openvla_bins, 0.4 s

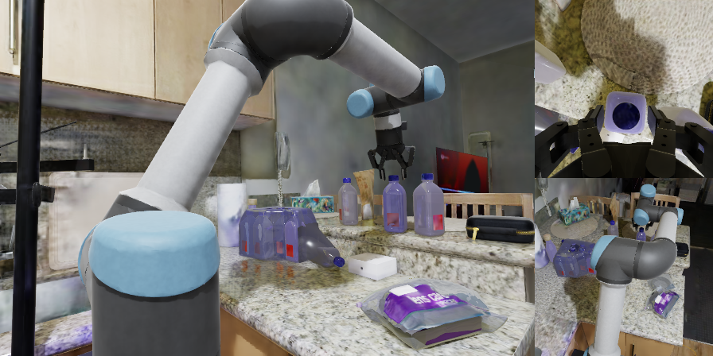R 405 -10 880, 22 94 25, 83 -5 -55, 49. Camera 271, -3 -100 3

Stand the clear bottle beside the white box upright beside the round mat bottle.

117 118 116 128 128 127 255
